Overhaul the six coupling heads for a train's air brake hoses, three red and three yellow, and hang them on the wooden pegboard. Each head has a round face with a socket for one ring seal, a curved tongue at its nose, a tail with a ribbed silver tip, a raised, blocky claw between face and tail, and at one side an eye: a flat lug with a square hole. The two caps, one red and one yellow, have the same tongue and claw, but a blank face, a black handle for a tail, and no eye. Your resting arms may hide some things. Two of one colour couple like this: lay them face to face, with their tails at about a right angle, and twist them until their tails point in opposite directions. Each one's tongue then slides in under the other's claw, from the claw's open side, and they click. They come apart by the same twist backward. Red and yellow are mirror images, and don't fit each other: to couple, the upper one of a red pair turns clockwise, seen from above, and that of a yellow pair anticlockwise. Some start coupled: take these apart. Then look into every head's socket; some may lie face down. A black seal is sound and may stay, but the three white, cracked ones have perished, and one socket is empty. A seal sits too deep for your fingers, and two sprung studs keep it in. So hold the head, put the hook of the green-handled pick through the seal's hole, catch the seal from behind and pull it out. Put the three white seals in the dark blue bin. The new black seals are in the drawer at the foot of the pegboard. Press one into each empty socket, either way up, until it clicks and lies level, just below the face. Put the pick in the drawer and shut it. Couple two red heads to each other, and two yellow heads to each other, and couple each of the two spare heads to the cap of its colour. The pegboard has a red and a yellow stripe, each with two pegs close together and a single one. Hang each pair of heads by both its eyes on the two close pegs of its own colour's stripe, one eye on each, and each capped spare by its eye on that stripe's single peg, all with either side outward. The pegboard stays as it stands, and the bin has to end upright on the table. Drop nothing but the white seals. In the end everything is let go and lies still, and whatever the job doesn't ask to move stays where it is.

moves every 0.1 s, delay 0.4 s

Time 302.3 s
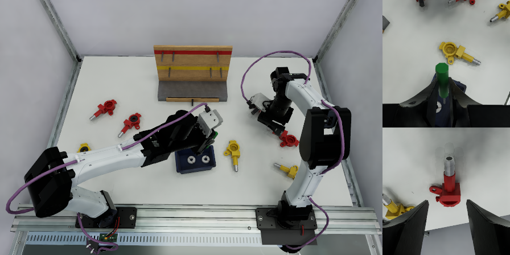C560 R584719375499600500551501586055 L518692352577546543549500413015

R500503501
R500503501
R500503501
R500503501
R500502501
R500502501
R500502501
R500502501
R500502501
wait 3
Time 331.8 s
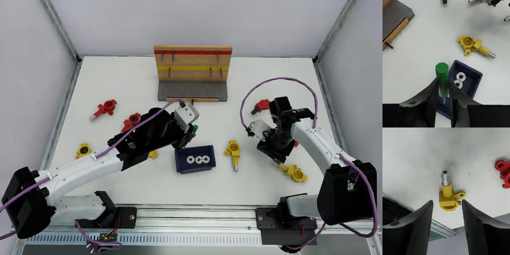C560 R576716346497600508558495581041 L499687357572542555560502420015

R467499530509513507500 L460516512494486502490
R467499531510514507500 L459519511494486502490
R461498536511514507500 L452521513494483502490
R468499531510512506500 L460520509494486502490
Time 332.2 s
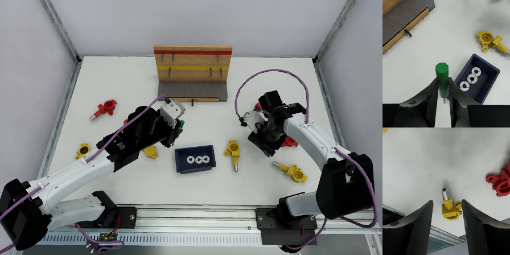C560 R567715353494599516566492574041 L488687362564542564570503429015

R469499533510513506500 L461518510494486501490
R469499534511514506500 L460518511494486501490
R464499539512515506500 L453519514493484501490
R469499533511512505500 L462519509494487501490
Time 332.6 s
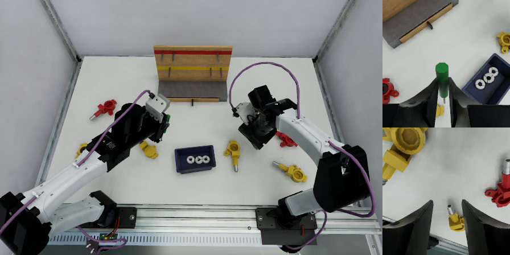C560 R558714360490597523574491567041 L476687366554542573579503439015

R469499534512513505500 L464518507494488500490
R469499536512514505500 L463518507494489500490
R464499540514515506500 L455518511494486500490
R469499535512513506500 L464517508494489500490
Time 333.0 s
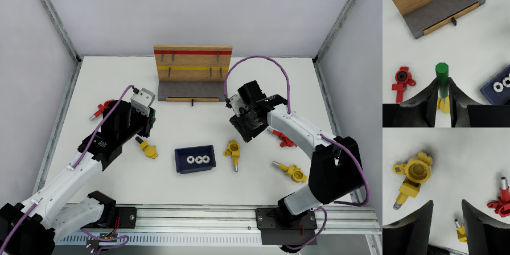C560 R550713367489594531581490558041 L464687372542542580588503453015

R469500535513513506500 L467517507494490500490
R467499538513514506500 L467517508494490500490
R461499543515515507500 L458517513494487500490
R468500535512512506500 L468515510495490500490
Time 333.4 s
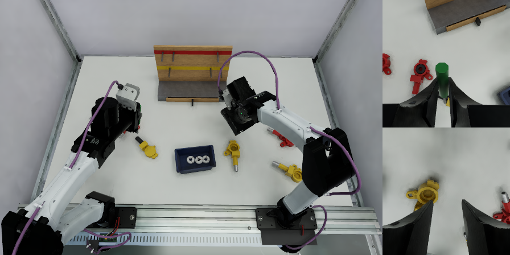C560 R541713374489591539587489549041 L452687376530542585594502466015

R469500535513513506500 L477512507496493499490
R468499536514515506500 L484506506498496499490
R461499542516516507500 L482505508499495499490
R468500534513513506500 L486505507499496499490
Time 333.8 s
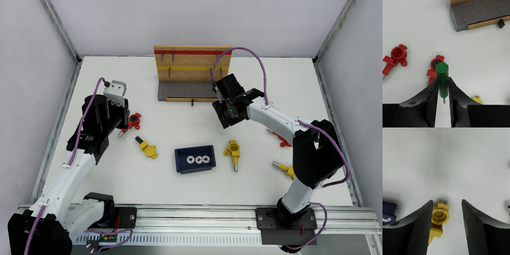C560 R533714382490588547591489539041 L441690379518546587598502478015

R469501534513513506500 L492503506
R469500536514514507500 L497500505
R462500542516516507500 L498500504
R469501533513512506500 L498500504
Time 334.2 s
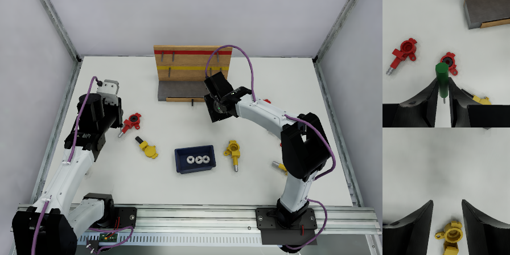C560 R524714390492583555595490528041 L436691380514547587599501484015

R471501531513512506500 L498500504
R476499528512512506500 L498500504
R474498531513513506500 L499500503
R474499528512511506500 L500499502
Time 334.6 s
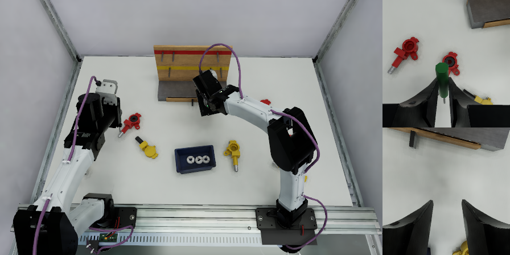C560 R515716398495578562598492518041 L436691381514547587599501484015

R478501523510510504500 L500498501
R483501518509508504500
R486500517509507503500
R488500514508506503500
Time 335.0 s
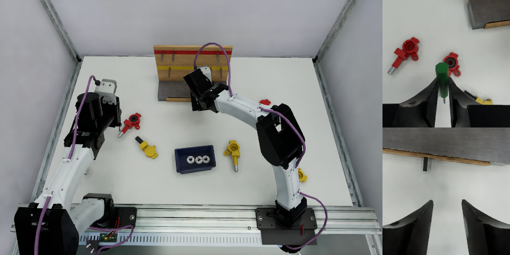C560 R510716404498573568599495509041 L435692382514547587599500484015

R486500515508506503500
R485500515508506503500
R485500514508506503500
R487501513507505503500
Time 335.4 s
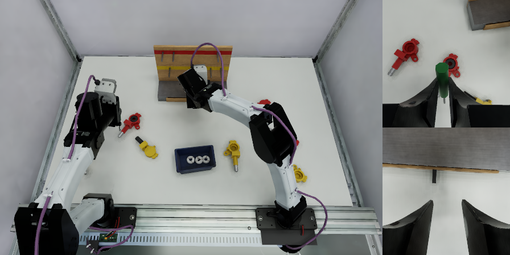C560 R507716407500571570600496504041 L435691382514546587599500484015

R489501511506505502500
R491500510506504502500
R493500508506503502500
R494501505505503501500
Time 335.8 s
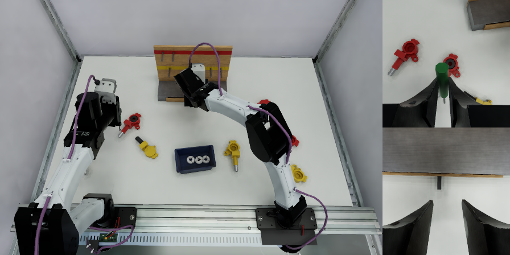C560 R504716410501569572600497501041 L435691382514546587599500484015

R494502505505502501500
R494502505505502501500
R495502505504502501500
R497504503
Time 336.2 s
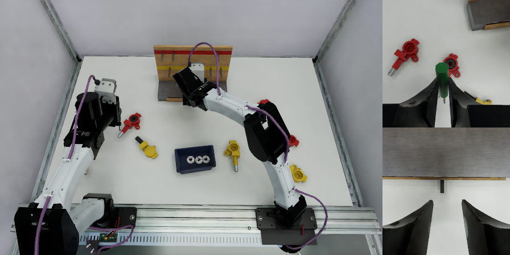C560 R503716411502568573600498500041 L435691382514546587599500484015

R500505501
R501503500
R501501499
R501502499
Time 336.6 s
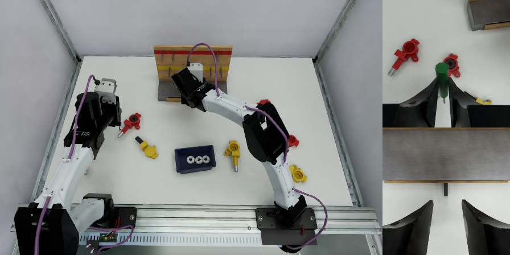C560 R502716412502565576600499498041 L435691382514546587599500484015

R502502498
R502502498
R501502498
R501502498
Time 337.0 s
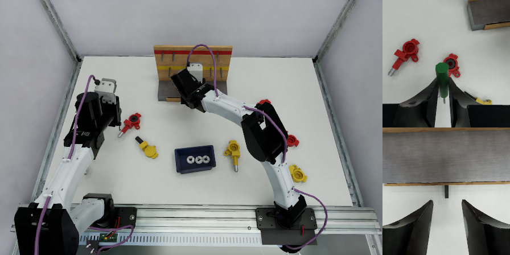C560 R502716412503565576600500497041 L435691382514546587599500484015

R501502498
R501502498
R501501498
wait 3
R500503500502500500500
R500506501504500500500
R498513503510500500500
R496511507515500501500
R493503510515499502500
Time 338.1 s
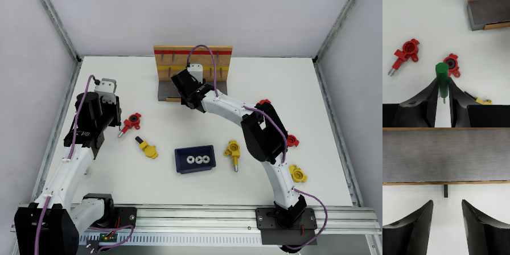C560 R502717412503565576600499497041 L435691382514546587599500484015

R492496514515499503500
R491490518515500503500
R494494515513501502500
R496498512509501501500
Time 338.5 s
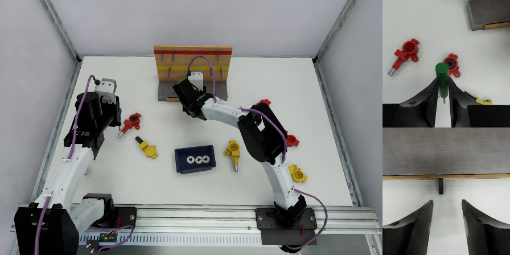C560 R504727409504563578600496498041 L435691382514546587599500484015

R497503510506500500500
R498504508504500500500
R499506507503500499500
R500507507
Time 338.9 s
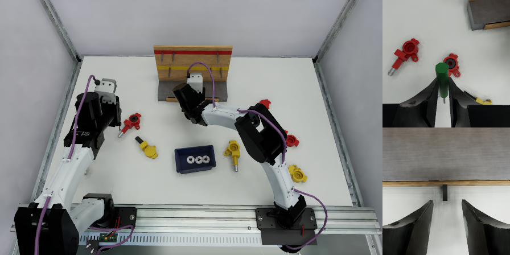C560 R502725413502554584600500497041 L435691382514547587599500484015

R501506507
R501505507
R501503507
R501501506
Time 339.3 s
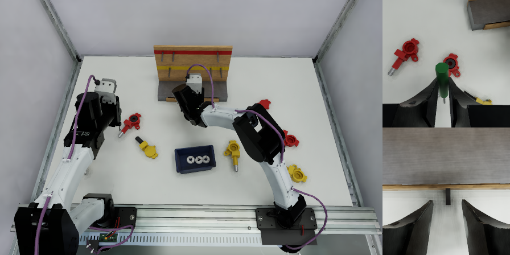C560 R501727414502553585600500498041 L435691382514547587599500484015

R501500506
R501499506
R501499505
R501500505
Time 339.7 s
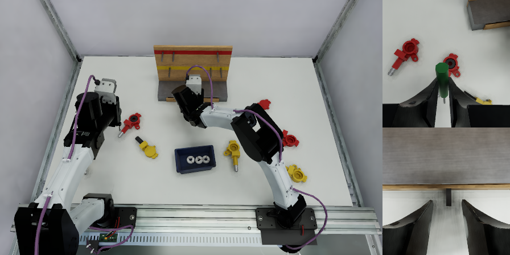C560 R501729414502553585600500498041 L435691382514547587599500484015

R501500505
R501499504
R500498503
R500497502
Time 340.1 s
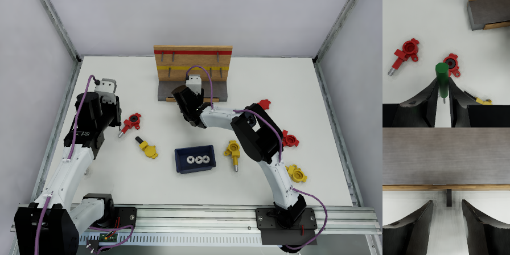C560 R501729414502552585600500498041 L435691382514547587599500484015

R500497502
R500497501
R499498501
R500498501
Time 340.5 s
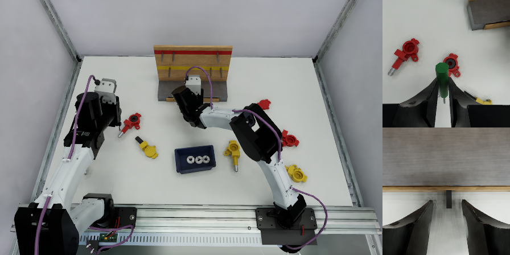C560 R501729415502552586600499498041 L435691382514547587599500484015

R500498501
R500498501
R500498501
R499498501
R500498501500500501460
R499498501500500501460
R500498501500500501475
R497498501500499501494
R497498501500499501494
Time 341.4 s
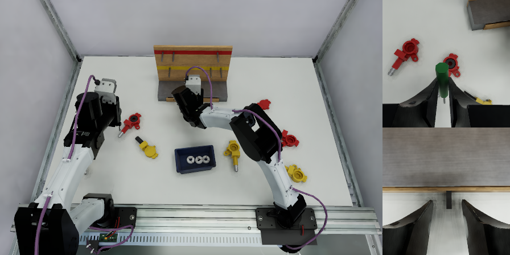C560 R501729415502551586600499498034 L435691382514547587599500484015

R497498501500499501494
R497498498
R497498496
R497498491
R497498486
R498498481
R499498476
R499498471
R499498469
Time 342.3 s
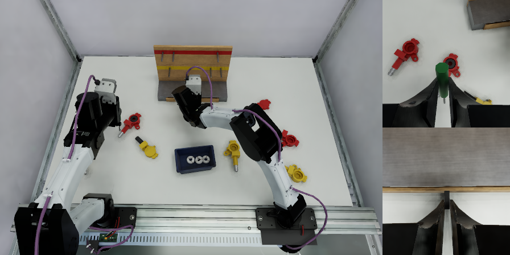C560 R501729415503551586600498497007 L435691382514547587599500484015

R499498469
R499498469
R499498468
R500498469
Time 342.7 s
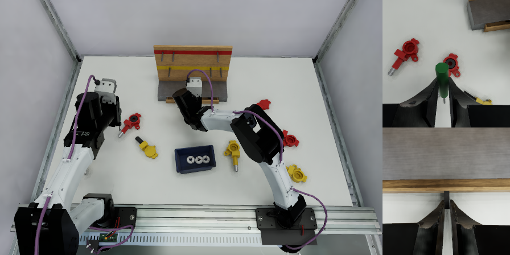C560 R501729412502550586600500497007 L435691382514547587599500484015

R500498473
R500498476
R500498477
R500498476
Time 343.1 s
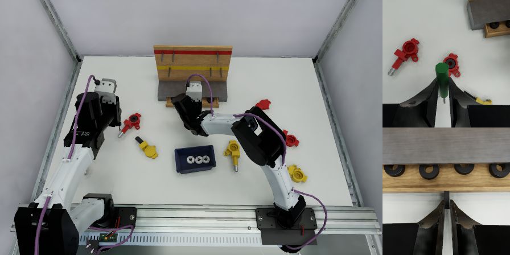C560 R501729406502550586600500497007 L435691382514547587599500484015

R500498477
R500498478
R500497479
R500498480
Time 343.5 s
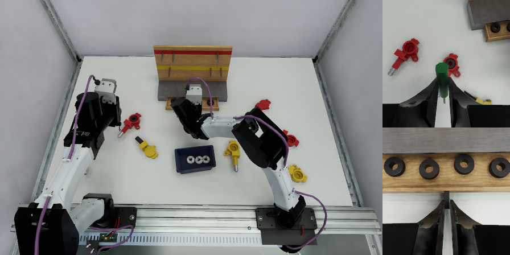C560 R501729403502550586600500497007 L435691382514547587599500484015

R500498482
R500497484
R500497485
R500498485
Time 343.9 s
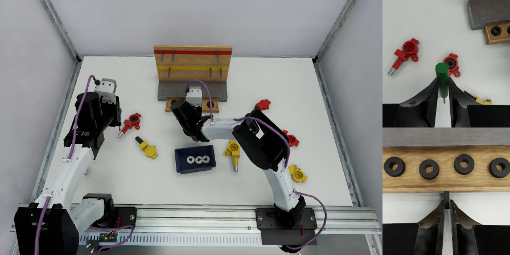C560 R501729401502550586600500497007 L435691382514547587599500484015

R500498487
R500498492
R501498497
R501498499
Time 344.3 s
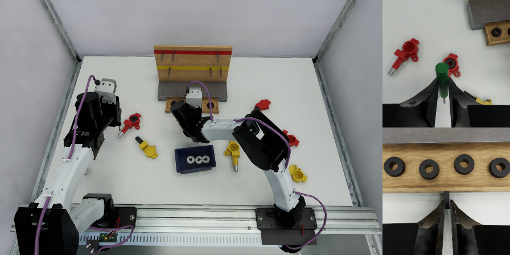C560 R501729399503550586600500497007 L435691382514547587599500484015

R501498500
R501498500
R501498501
R501498501
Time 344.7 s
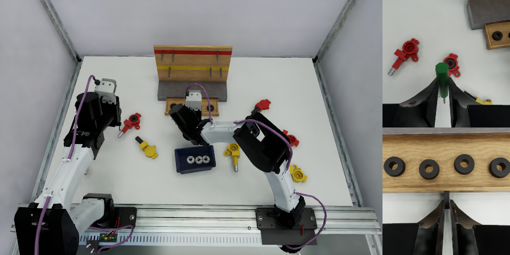C560 R501729397503551586600500497007 L435691382514547587599500484015

R501498501
R501499502
R500499502
R500499502
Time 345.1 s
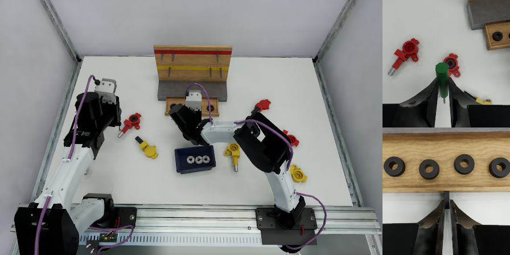C560 R501729396503551586600500497007 L435691382514547587599500484015

R500499502
R500499502501500500538
R500499502501500500538
R500499502501501501532
R499502502500502503500
R499505501500502503500
R499505501500502503500
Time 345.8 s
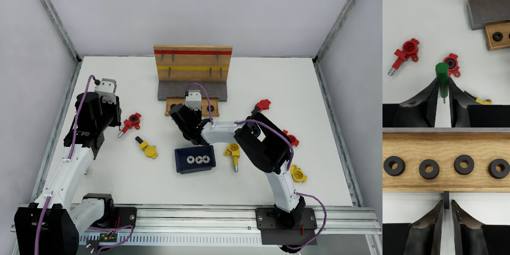C560 R501728396502551586600498499027 L435691382514547587599500484015

R498505500500502503500
R499499500
R499494499
R501483498
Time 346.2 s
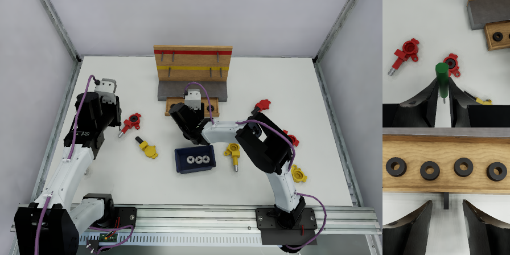C560 R501727396502551586600497499044 L435691382514547587599500484015

R503471498499502500500
R513465504495506501500
R520462511492509502500
R529468518489513503500
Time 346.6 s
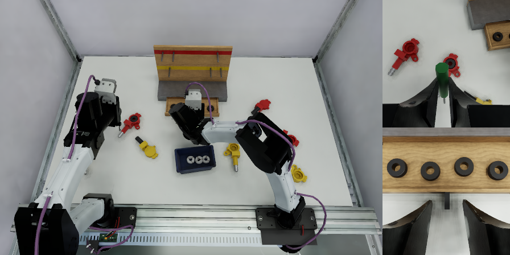C560 R501727396502551586600499498044 L435691382514547587599500484015

R539480519485515503500
R534492511485512501500
R529500506485510501500
R522505503485507500500
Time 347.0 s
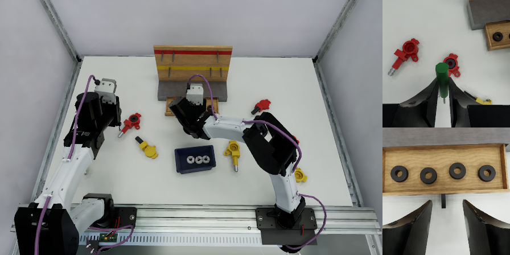C560 R504718399507555583600501491044 L435691382514547587599500484015

R518508503486506500500
R514511503488505500500
R512519502490503499500
R508522500491502498500
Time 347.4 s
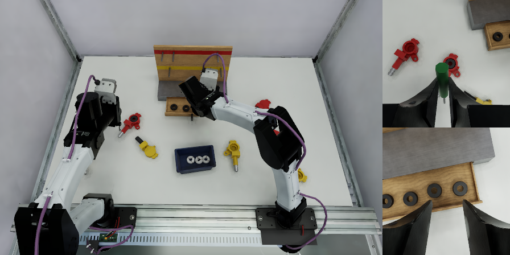C560 R515713404516563576597502478044 L435691382514547587599500484015

R503521501493501499500
R502519503495501499500
R502515504496500500500
R502514505497500500500
